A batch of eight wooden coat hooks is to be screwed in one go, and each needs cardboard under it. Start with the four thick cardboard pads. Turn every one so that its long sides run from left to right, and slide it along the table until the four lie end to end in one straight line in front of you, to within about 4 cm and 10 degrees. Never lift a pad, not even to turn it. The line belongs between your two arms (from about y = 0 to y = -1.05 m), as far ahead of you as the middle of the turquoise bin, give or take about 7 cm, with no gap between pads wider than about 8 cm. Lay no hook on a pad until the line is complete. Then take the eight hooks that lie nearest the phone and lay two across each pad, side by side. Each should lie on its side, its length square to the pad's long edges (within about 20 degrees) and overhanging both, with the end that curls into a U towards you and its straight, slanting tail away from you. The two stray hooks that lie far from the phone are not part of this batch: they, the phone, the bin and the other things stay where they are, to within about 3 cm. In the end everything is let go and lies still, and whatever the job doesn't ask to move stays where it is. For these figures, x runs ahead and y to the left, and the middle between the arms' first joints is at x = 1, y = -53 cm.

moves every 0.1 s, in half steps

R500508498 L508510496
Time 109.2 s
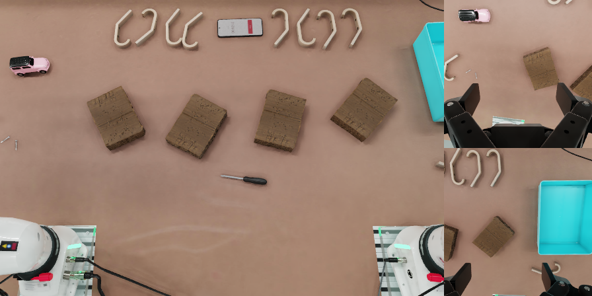C571 R642645403498600491600502502089e640597294 L381645400496600496599504512088e378593286

R498516494500498500500 L516522492500496500500
R496544484500492500500 L546552477500488500500
R492570474502486500500 L574578465502482500500
R487594454504480500500 L609600443504474498500
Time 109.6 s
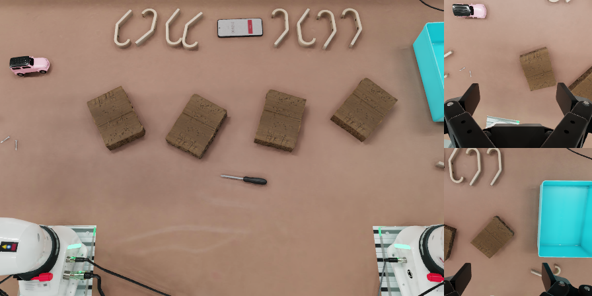C571 R642651404498600491600502505089e640596293 L387653399496600495598505517088e379593285

R483608434504474500500 L627608424504470498500
R479614416506470498500 L637610410504466496500
R477614406506466498500 L637608406506464496500
R479614402508466498500 L633606406506464496500
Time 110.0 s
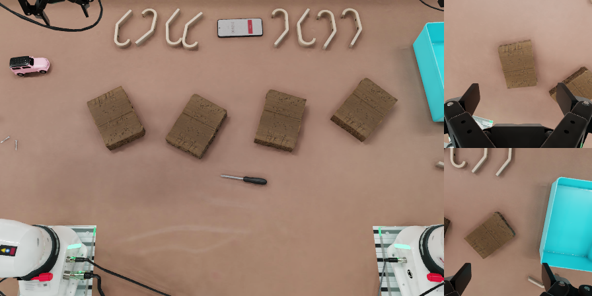C571 R639669396498600491598504518089e640593284 L408670390496600495594505532088e381592278

R481614402508464496500 L631606410506464496500
R485616404508464496500 L631606412506464496500
R485616408508464496500 L631606414506462496500
R485614410508464496500 L631606416504462496500
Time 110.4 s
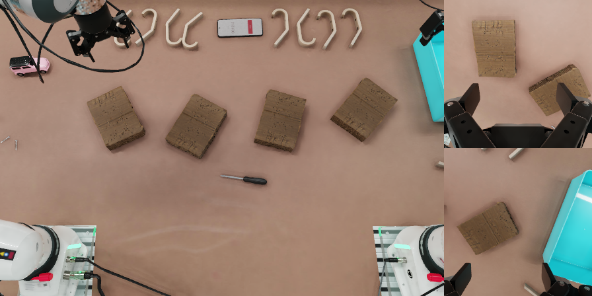C571 R635688385499600493594504535089e639591274 L429688378497600496587505548088e384591274

R485612414508464496500 L631604418504462496500
R485610416508464496500 L631604422504464496500
R485608416508464498500 L635608428504464496500
R485608418510464498500 L637612430502462496500
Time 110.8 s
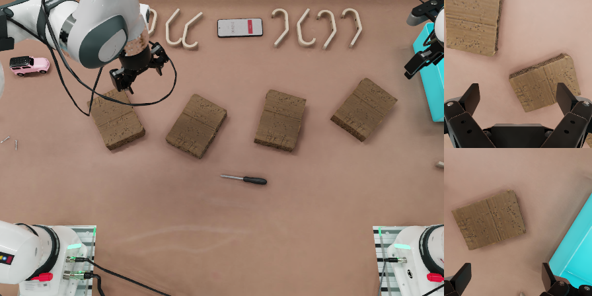C571 R633705375499600494588504548089e639590269 L446701367497600498579503561088e387591274

R485608420510464498500 L639616434502462496500
R485606420508464498500 L639616436502464496500
R485606420508464498500 L637618440502464498500
R485602426508466498500 L635618442502466500500
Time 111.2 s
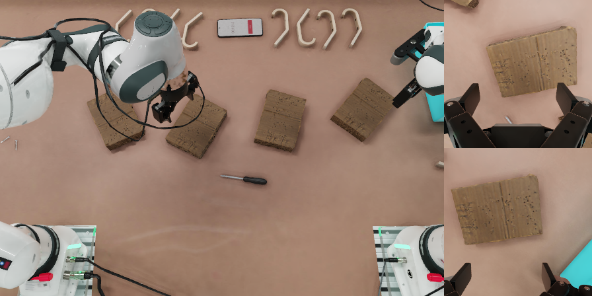C571 R630725363499600497577503563089e639590268 L470721354500600498564501577088e394595283

R485602432508468498500 L635616444504466502500
R487596446506472498500 L629610454504470500500
R489594458504478498500 L625604462504472500500
R492578476502484498500 L594590481502478500500
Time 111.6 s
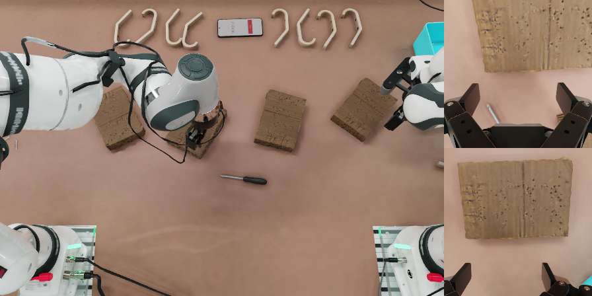C571 R628739354500600499569501572089e639590271 L487738342500600499552501585088e404602293

R494566488502488500500 L566578497502484500500
R494546498502492500500 L538554512504490500500
R496530502502494500500 L520534522504494500500
R496514502 L512512522
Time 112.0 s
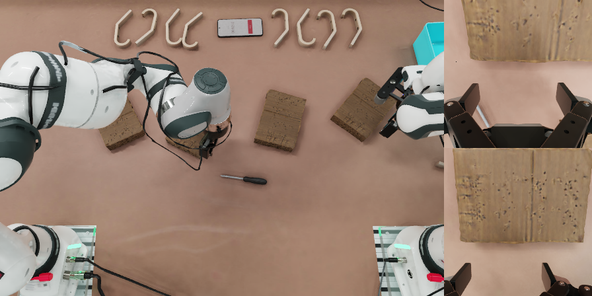C571 R628747353499600499568501574089e638592278 L493747341500600497548502588088e410607299

R498504504 L510500520
R498500504 L510494516506500500500
R498498506 L510496514506500500500
R498498504 L510496514
R498498504 L510496512
R498498504 L510496512
R498498504 L508496512
R498498504 L508496512
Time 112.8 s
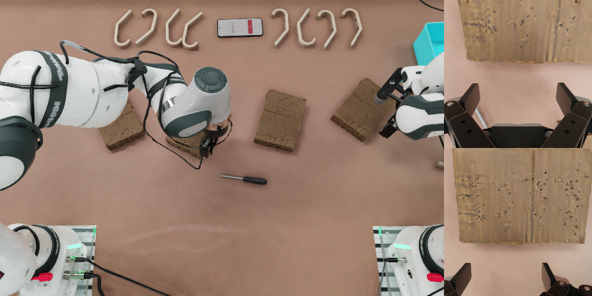C571 R628747353499600499567501574089e638592279 L493747342500600497547502588088e410608299

R498498504 L508496512
L508496512
L508496512
L508498512
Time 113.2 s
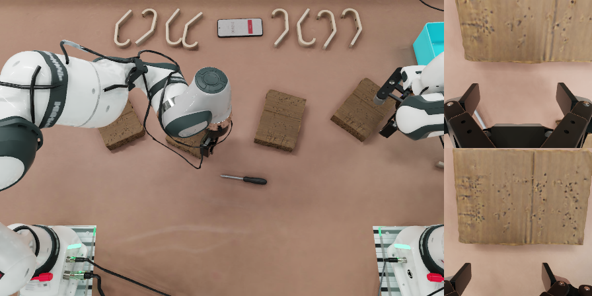C571 R628747353499600500566501575089e638592279 L493747342500600499548501588088e411608299

L506498508
L504500504
hold
hold
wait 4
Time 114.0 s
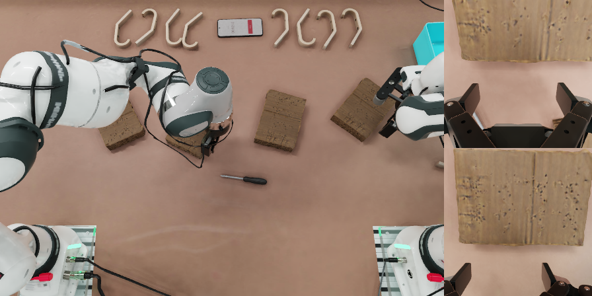C571 R628747354499600500566500575089e638592279 L494747343500600500547500588088e411608299

hold
R500506500 L502510500
R502510500 L502516500
R502528498 L504536500
R504546498 L504554500
R504562496 L502564500
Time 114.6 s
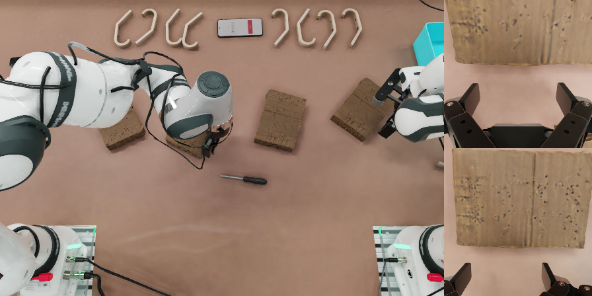C571 R627749354499600501565500576089e637592282 L494751343500600500547500588088e413610301

R506570496 L500566502
R500564502 L484548510500502500500
R496552510 L468528518500506500500
R482534526 L436508521500530500500
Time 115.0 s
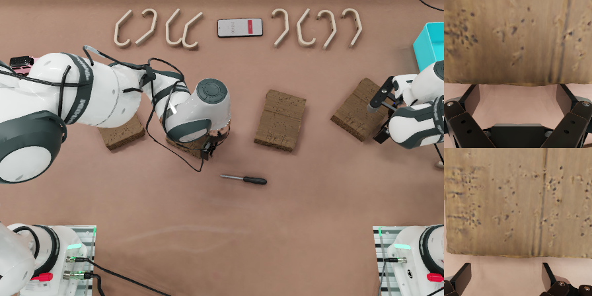C571 R627757353499600500565500576089e636595290 L492760344499600500549500587088e415614304

R469518542 L410496521500554500500
R453510553 L386490524498572498500
R443508557 L372486524498580498500
R437508555496508498500 L370480532498582498500
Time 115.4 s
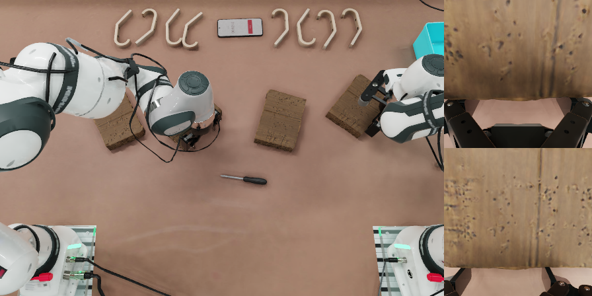C571 R621758359499600502565499576089e635597294 L481762350499600500571501570088e410613307

R433510553496514498500 L373478538500584498500
R425510549496534498500 L385478546500584498500
R419512547494552498500 L395478553500586498500
R415512549494564498500 L409480563500586498500
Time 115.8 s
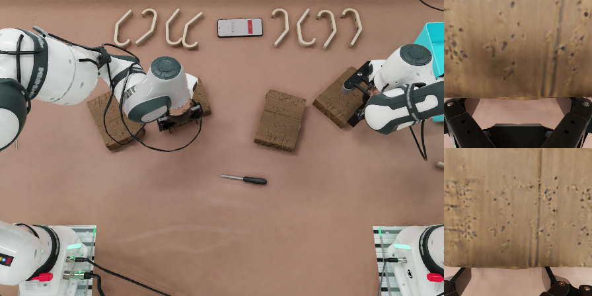C571 R609757367499600502576499565089e630600299 L463761361500600500595500530088e399611311

R417512555494570500500 L419482569500586500500
R427512561496568500500 L445484571500560500500
R439514565494564500500 L471488572498536502500
R461514559494544500500 L493492566496520502500
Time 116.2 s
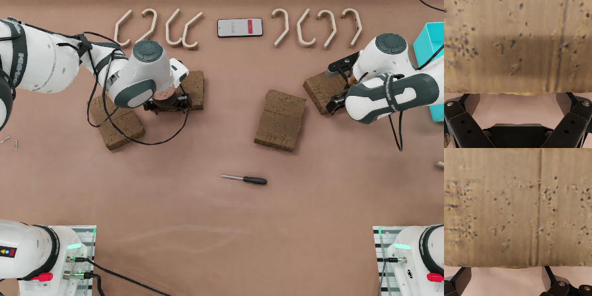C571 R597757374500600502592499539089e625603303 L454759373500600502600500503088e393611314

R475514556494528500500 L505496558496512500500
R489512542496516500500 L507500542496508500500
R498512528496512500500 L502502528496506500500
R500510516494510500500 L496502514494506500500
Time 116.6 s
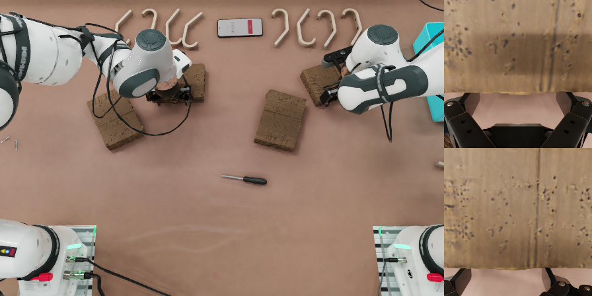C571 R594758380500600502594499533089e623605306 L456759380500600502600500501088e393614317

R502508506494508500500 L494498506496506502500
R502506504494508500500 L492496502496506502500
R502506504496508500500 L492494500496506502500
R502506502496508500500 L492494498496506502500
